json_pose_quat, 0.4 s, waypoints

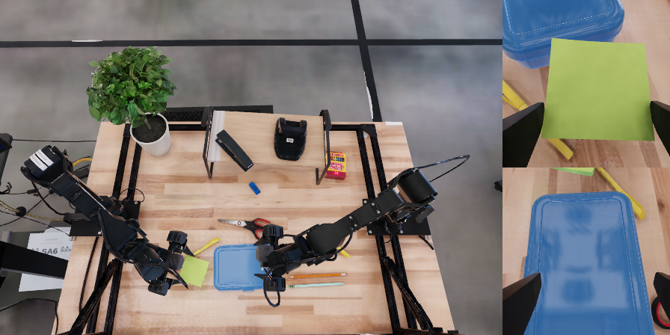R -156 -16 122, 1 64 -77, 100 -1 1, 79. L -171 203 78, -17 -59 -79, -96 27 0, 74. Camera -291 14 1051, 42 -1 -91, -1 -100 1
{"right": {"position": [-0.156, -0.016, 0.122], "rotation": [0.237, -0.667, -0.663, -0.244], "gripper": 0.079}, "left": {"position": [-0.171, 0.203, 0.078], "rotation": [0.258, 0.573, -0.754, 0.194], "gripper": 0.074}}

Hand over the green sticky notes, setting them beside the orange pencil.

{"right": {"gripper": 0.080}, "left": {"position": [-0.160, 0.111, 0.099], "rotation": [0.239, 0.634, -0.703, 0.216], "gripper": 0.058}}
